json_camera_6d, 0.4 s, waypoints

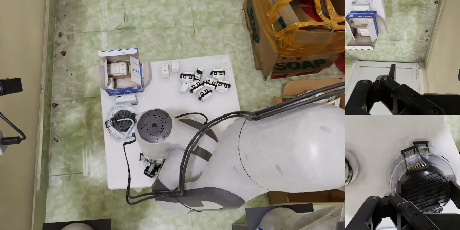R -33 128 908, 0 32 95, -45 85 -28, 67. L -357 -58 617, -3 -18 98, -100 9 -2, 88. Camera 952, 0 -31 -95
{"right": {"position": [-0.033, 0.128, 0.908], "rotation": [0.894, 0.424, -0.145, -0.448, 0.848, -0.282], "gripper": 0.067}, "left": {"position": [-0.357, -0.058, 0.617], "rotation": [0.082, 0.980, 0.181, -0.996, 0.087, -0.018], "gripper": 0.088}}

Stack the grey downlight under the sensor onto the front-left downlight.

{"right": {"position": [-0.036, 0.127, 0.908], "rotation": [0.903, 0.405, -0.141, -0.429, 0.858, -0.282], "gripper": 0.027}, "left": {"position": [-0.357, -0.058, 0.617], "rotation": [0.082, 0.980, 0.181, -0.996, 0.087, -0.018], "gripper": 0.088}}
